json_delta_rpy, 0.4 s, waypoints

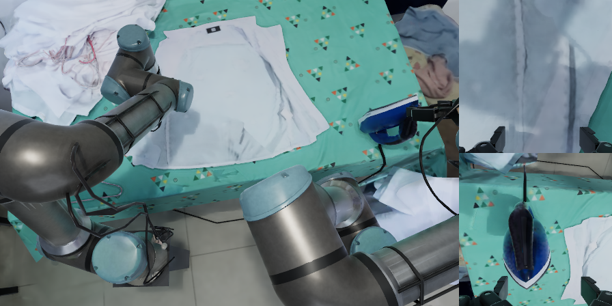R 344 -450 283, 47 20 -86, -24 97 10, 88. L 515 277 40, -1 1 -100, 0 100 1, 87. Camera -12 46 1013, 32 -1 -95, -2 -100 0

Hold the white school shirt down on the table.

{"right": {"position": {"x": -41.4, "y": -46.9, "z": -100.1}, "rotation": {"roll": -1.3, "pitch": -18.5, "yaw": 6.5}}, "left": {"position": {"x": 0.1, "y": 0.0, "z": -0.2}, "rotation": {"roll": 0.0, "pitch": 0.0, "yaw": -0.1}}}
